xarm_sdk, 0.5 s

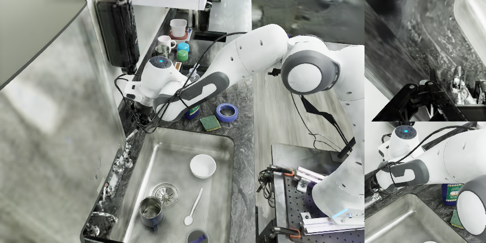R 791 -141 237, 37 1 -93, -75 60 -29, 44. Camera 474 472 992, 13 -65 -74, -98 -19 0
arm.set_servo_cartesian([791.3, -141.3, 237.0, -162.8, 13.1, -124.4])
arm.set_gripper_position(420)

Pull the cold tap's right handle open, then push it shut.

arm.set_servo_cartesian([765.3, -136.3, 298.8, -162.7, 13.8, -126.6])
arm.set_gripper_position(427)
